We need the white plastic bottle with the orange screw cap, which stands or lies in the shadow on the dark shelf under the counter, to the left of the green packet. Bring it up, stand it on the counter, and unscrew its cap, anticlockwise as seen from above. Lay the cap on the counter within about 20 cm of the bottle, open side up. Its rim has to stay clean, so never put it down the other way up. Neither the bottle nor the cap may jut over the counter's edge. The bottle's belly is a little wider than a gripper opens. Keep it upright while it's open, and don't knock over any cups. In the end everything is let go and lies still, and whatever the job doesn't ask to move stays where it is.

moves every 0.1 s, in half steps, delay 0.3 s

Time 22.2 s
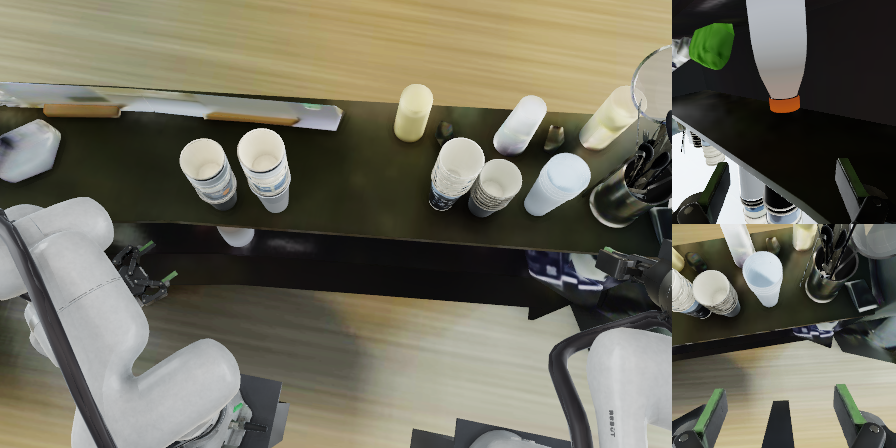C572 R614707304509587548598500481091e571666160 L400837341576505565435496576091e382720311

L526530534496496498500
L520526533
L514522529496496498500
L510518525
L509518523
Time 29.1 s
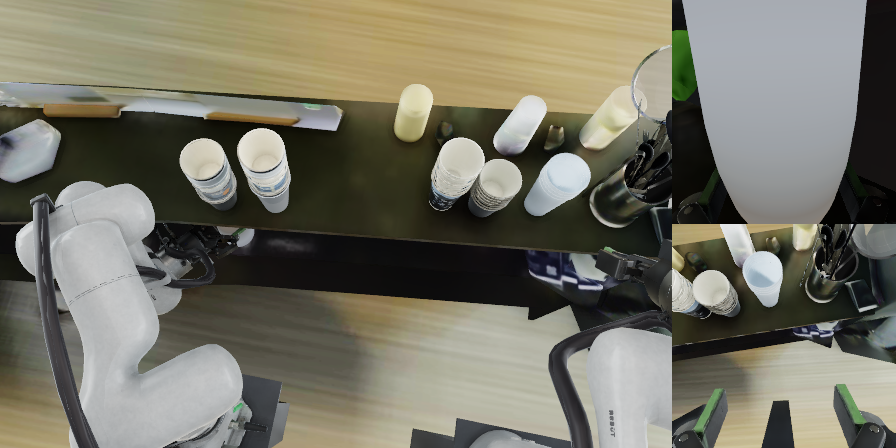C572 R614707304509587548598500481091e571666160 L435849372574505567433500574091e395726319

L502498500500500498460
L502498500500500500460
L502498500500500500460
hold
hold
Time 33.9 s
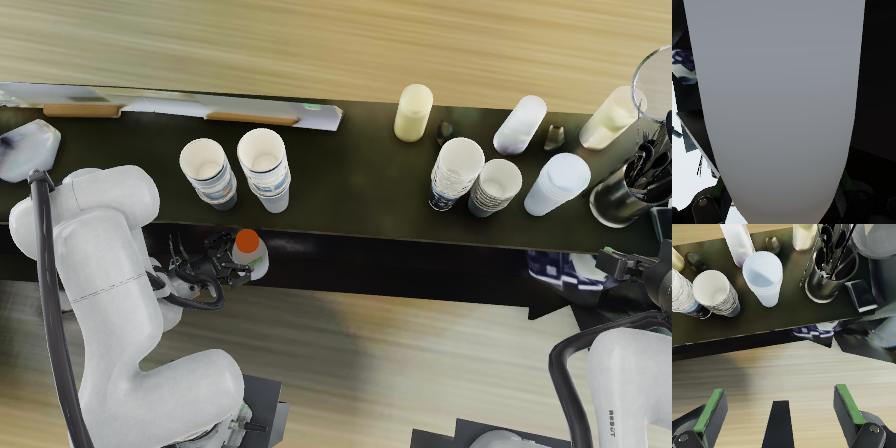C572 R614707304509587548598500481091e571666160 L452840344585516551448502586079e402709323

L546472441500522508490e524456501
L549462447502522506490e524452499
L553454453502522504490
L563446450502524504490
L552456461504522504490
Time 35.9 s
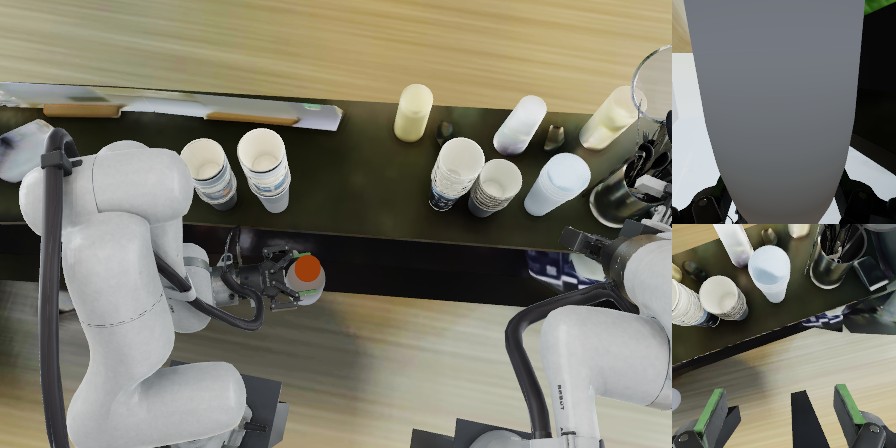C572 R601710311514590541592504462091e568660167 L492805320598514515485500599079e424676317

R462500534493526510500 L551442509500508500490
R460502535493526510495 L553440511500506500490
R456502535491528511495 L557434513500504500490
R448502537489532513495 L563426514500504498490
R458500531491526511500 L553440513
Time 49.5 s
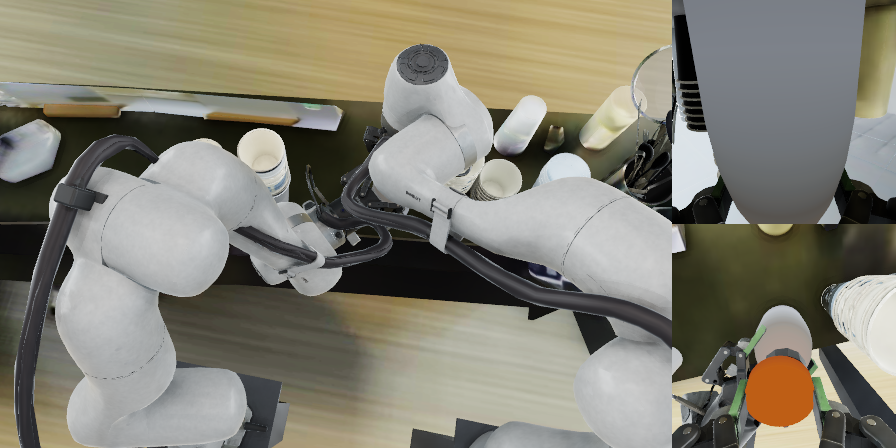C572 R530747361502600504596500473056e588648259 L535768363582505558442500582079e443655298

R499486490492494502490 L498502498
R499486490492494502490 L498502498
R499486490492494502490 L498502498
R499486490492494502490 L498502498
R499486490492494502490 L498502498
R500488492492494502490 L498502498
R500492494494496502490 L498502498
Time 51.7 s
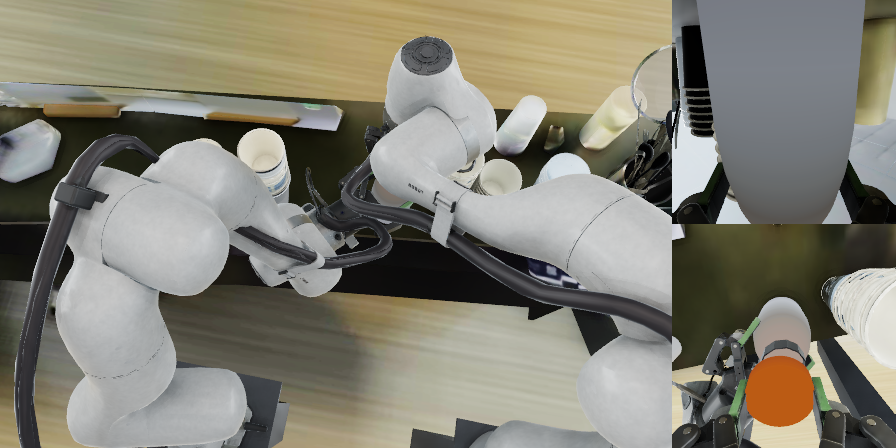C572 R530746359500600500597500475056e588648259 L535771361582508557443501582091e443655298

L500480508506498496500
L500480508506498496500
L500480508506498496500
L500480508506498496500
R502492502496504508490 L498450506506498496500
R500486504491508519490 L494422502506498496500
R500480504488510527490 L490394499
R502484504489508521490 L486408497
R500484504489508523490 L479404491498498496500
R494484502486510525490 L473402488494498492500
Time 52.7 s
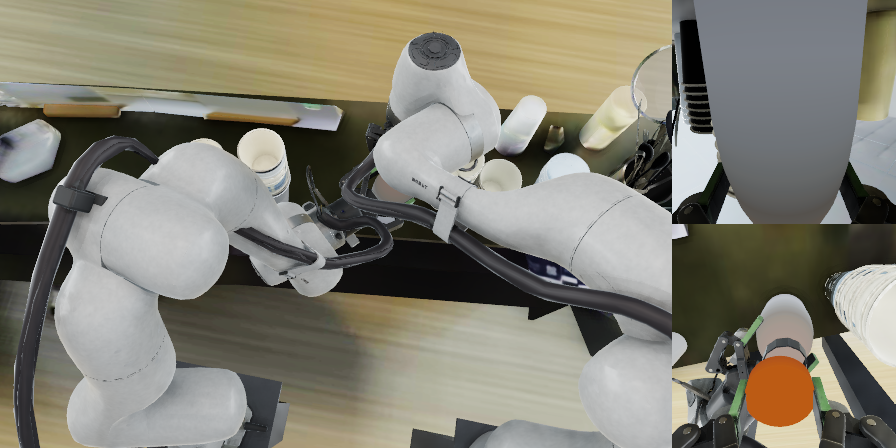C572 R530744359493600497596505472056e590648259 L536765362582505557443500582091e443653294

R492482502486512529490 L471398488491498491500
R494476506482514535490 L469410488485502481500
R494472506478516541490 L469424488480504471500
R496468508477518544490 L469438488476506463500
R497466510477520546490 L473446488473508456500
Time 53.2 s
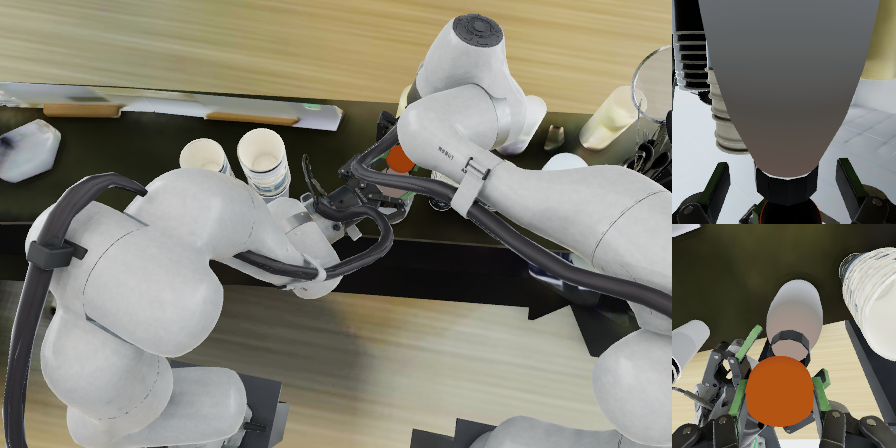C572 R530740360477597490592518465056e594649260 L534750361583502556444506582091e444645281

R495466510477520548490 L473450488473510454496
R493466510475520548490 L475450489473510452500
R495466508475520548490 L475450491473510452495
R495466510475520548490 L478452493473510450500
R495466510475520548490 L478454493473510450500
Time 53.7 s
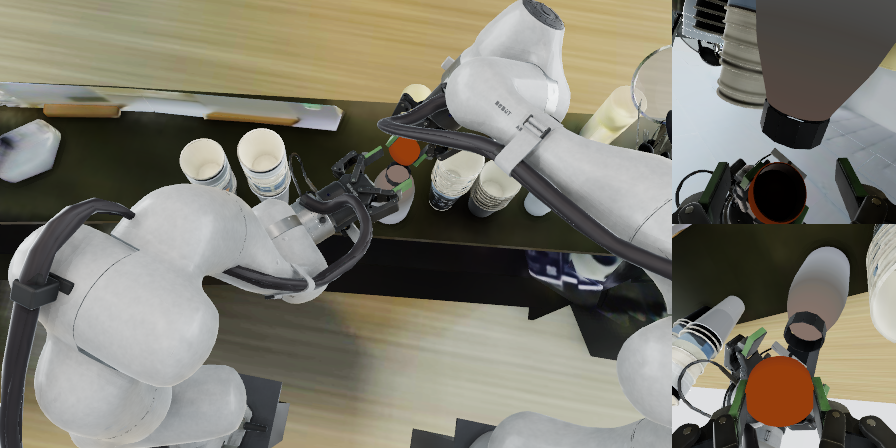C572 R530733361449584481579537450056e603652263 L531742360584492554451533581087e443643275

R495466510475520546490 L478456493473510450500
R495466508475522546490 L476458495473510450500
R496466508473522546490 L476458495473512450500
R496468508473520546490 L476458497473512450500
R498472506473520546490 L474458498473510450500
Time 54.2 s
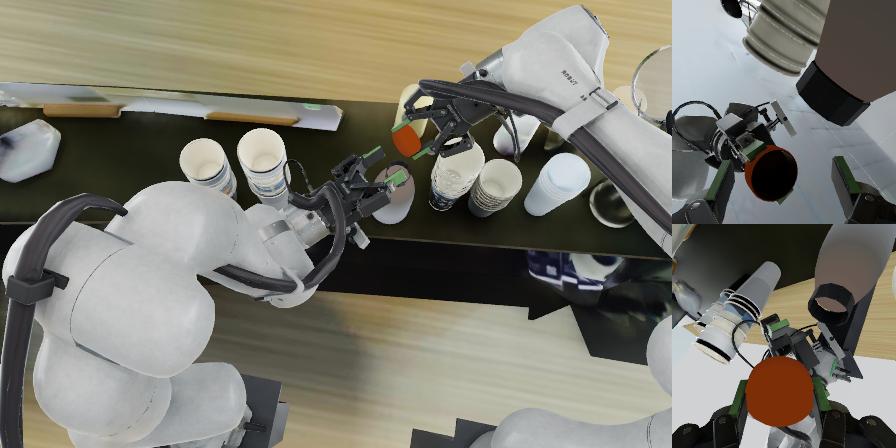C572 R530725363422558478556550434056e613658265 L528735358582476553470561574085e442643277

R496476504473520544490 L474456498473510450494
R496478502473520544490 L474456498473510448494
R496490498480516529490 L476460497475508453495
R496502496485510517490 L478464499477506459500
R496512494490506505490 L480466501480504463500
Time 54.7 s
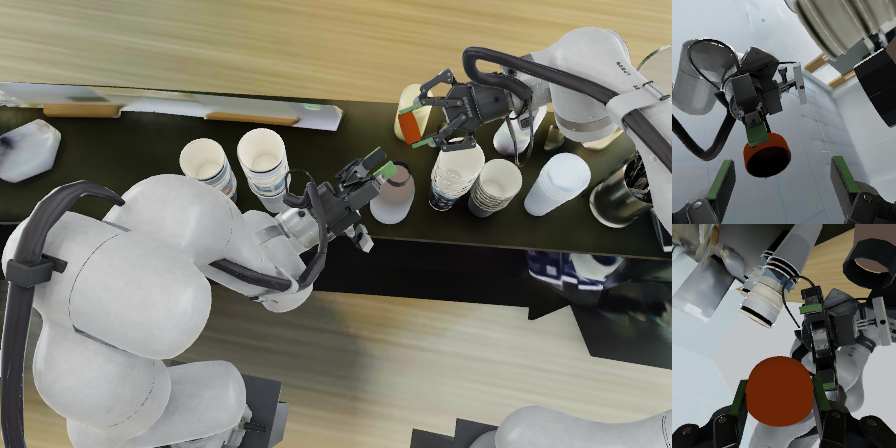C572 R530717365407532481534552422056e621663266 L526729358577464553492576564079e440644280

R492516495494504498490 L482470503484502469500
R492518495494504496490 L484474503491500477500
R494518496494504496490 L484480503495498484500
R496520496494504496490 L484484505497498488500
R496520496494504494490 L484484505499498490500e488502505
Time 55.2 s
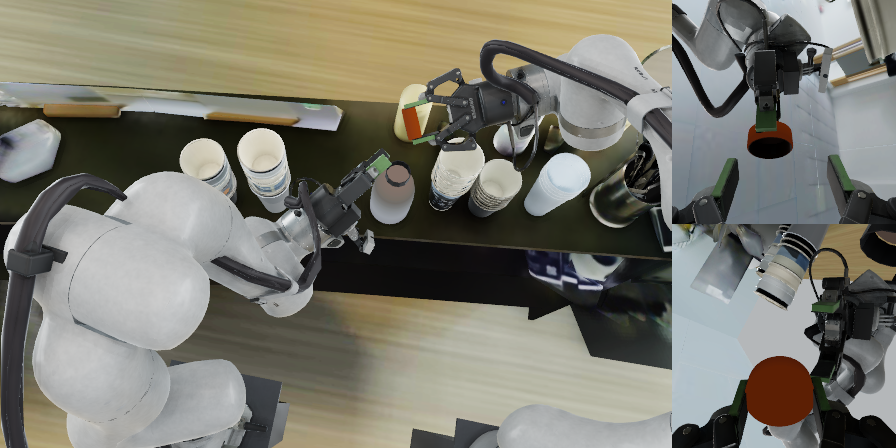C572 R530715365404523483527552419056e625665266 L524726357573458554508583555079e440645282

R496522496494504494490 L486484503499498490500
R496522496494504494490 L486484503499498490500
R496522496494504494490 L488486501500498492500
R496522496494504494490 L490486501500498492500
R496522496494504494490 L490486501500498492500
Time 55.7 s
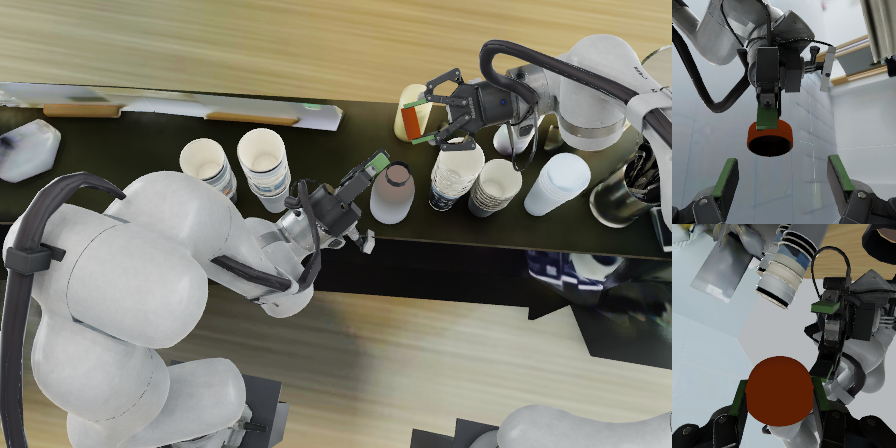C572 R530715365404522483527552419056e625665266 L524725357572457555509584554079e439645283

R498520498496504494490 L490486503500498492500
R500516502496506494490 L488486503500498492500
R502510504498504496490 L488486503500498492500
R502508504498504496490 L488486503500498492500
R502506504 L488486503500498492500
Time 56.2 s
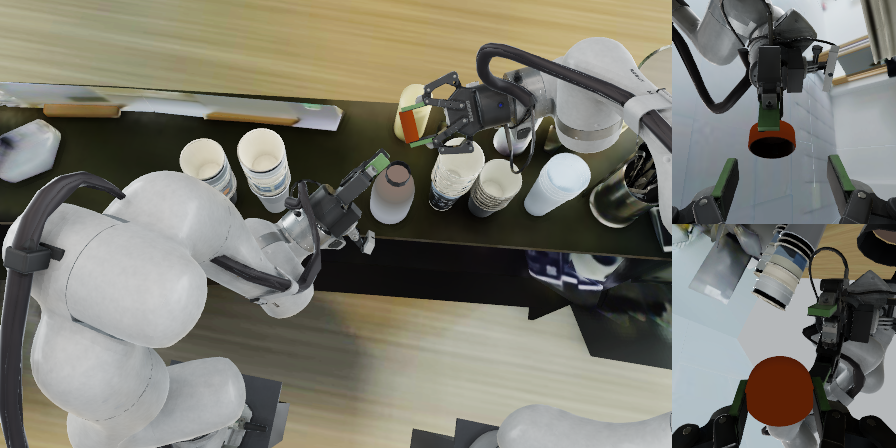C572 R529717364404523482527551418056e625665266 L524725357572457555509584553079e439645283

R502506504 L488486503500498492500
R502506504 L488488503500498492500
R502506504 L492492502
R502506502 L496494502
R502506500 L498496502
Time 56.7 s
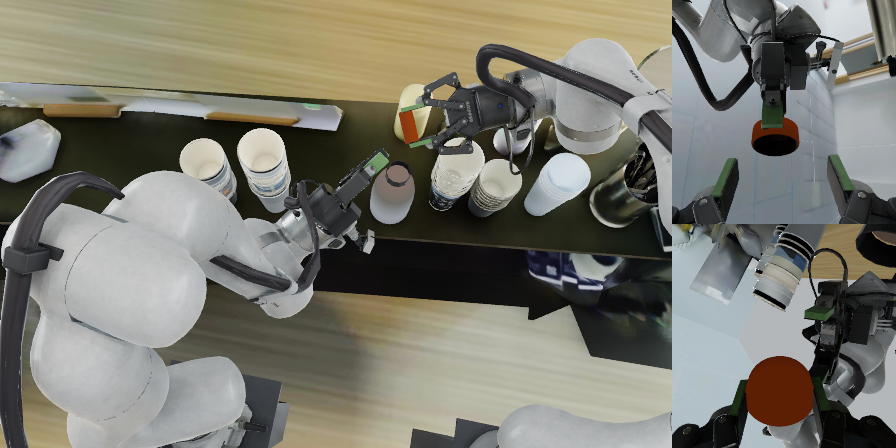C572 R529717364404522483526551418056e625665266 L523724357571456555511584554079e439645283

hold
hold
hold
hold
hold
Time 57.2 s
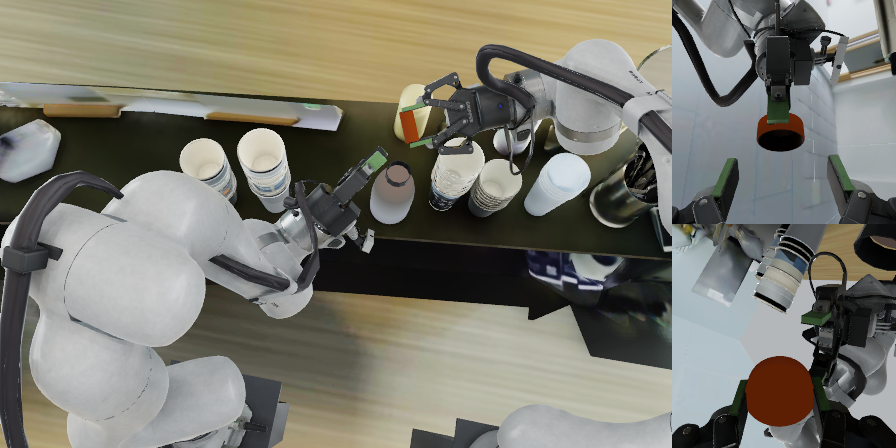C572 R529718364404523484526550417056e625665266 L523724357570455555512584553079e438645283

hold
hold
hold
hold
hold
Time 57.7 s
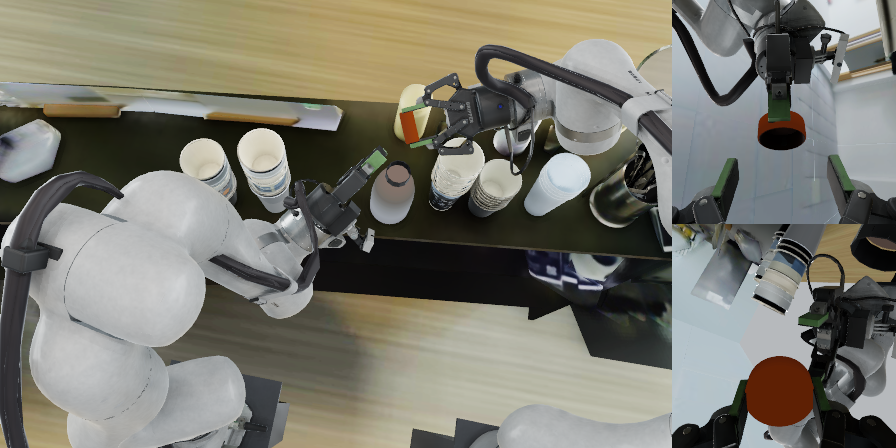C572 R530718364404524484527550417056e624664266 L522724358570455555512584553079e439645283

L517490513
L530480524500500502500
L538474532
L534480528
L534484526500502506500
L533488522500502508500
L533490522498502508500
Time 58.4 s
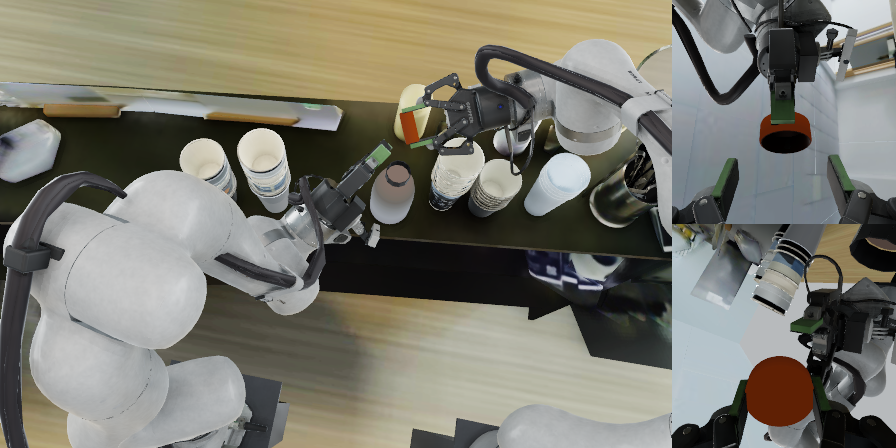C572 R530718364404524484527549417056e624664266 L525720360568453556513583554079e439645283

L533490520498502508500
L531490516498502508500
L529490514498502508500e500496492
L529490514498502508500e498496492
L525492516500502508500
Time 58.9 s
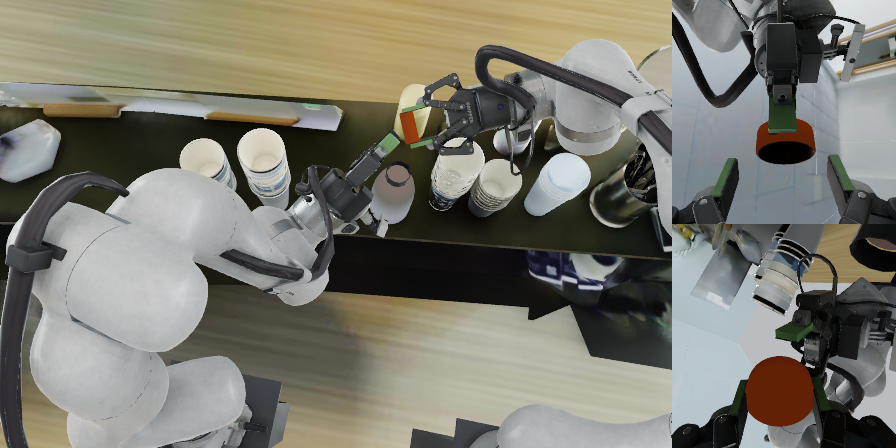C572 R530718364404524484527549417056e624664266 L528718364568453556513583554079e439645282

L517496517500502508500
L513502513500500508500
L511504509500502508500
L510506507500502508500
L510506507500502508500
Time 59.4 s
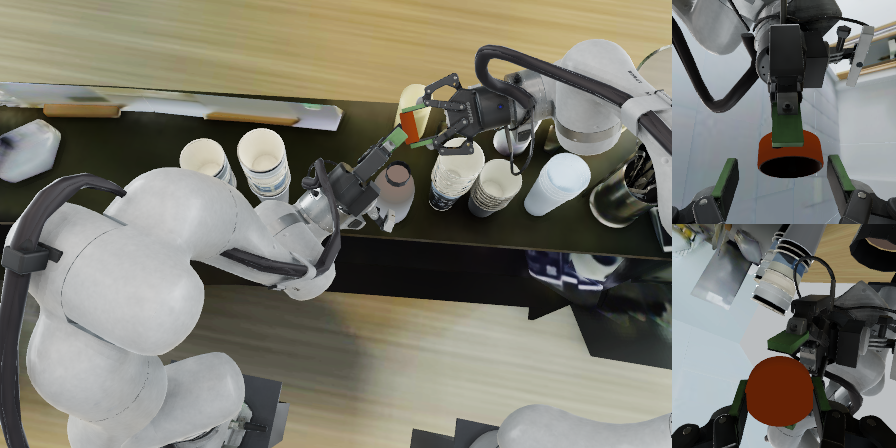C572 R530718364404524484526549417056e624664266 L531716365569453555513583554079e439645282

L510506507500502508500
L510506507500502508500
L510506507500502508500
L510504505
L508502502
L506500498
L506502496
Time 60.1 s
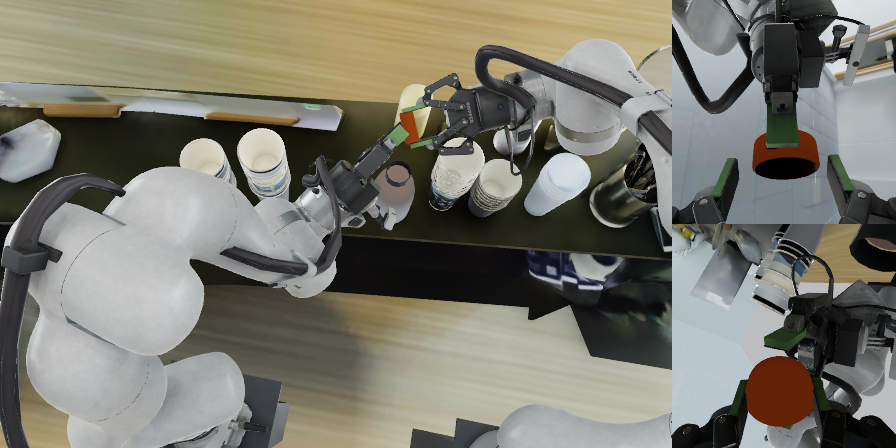C572 R530718364404524484527549417056e624664266 L532716366570455556511584554079e439645282

L504502494
L504502494
L504500494
L504500494
L504500494
L504502496
L504502496
L502500496
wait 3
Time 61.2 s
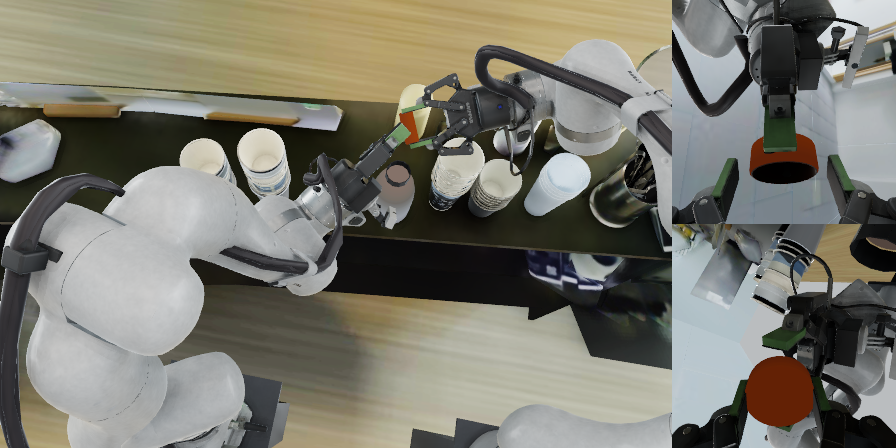C572 R530718364404524484526549417056e624664266 L532716366570455555511584554079e439645282

hold
L502500498500500502460
L500500498500500502460
L500500498502500500460
L500498498502500500460
L500498498502500500460
L502498498502500500460
L502498498502500500460
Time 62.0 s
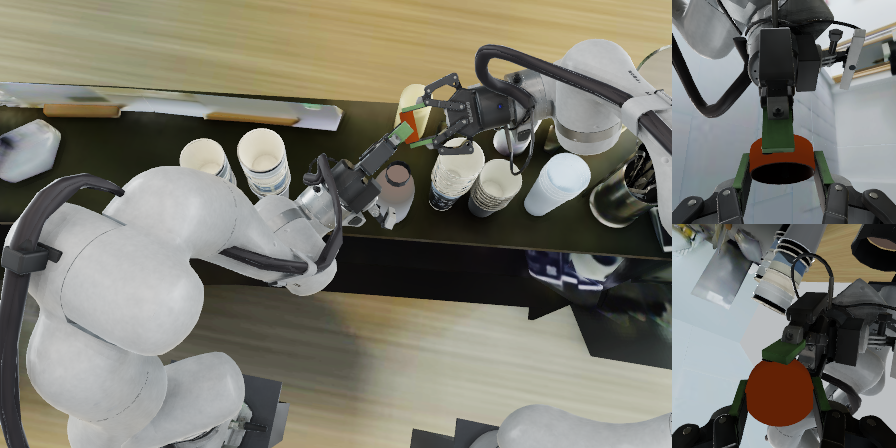C572 R529718364404524484526550417056e624664266 L532717366571456555511584553056e439645282

hold
hold
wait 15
R500500500498500500524
R500500500498500500524
R500500500498500500524
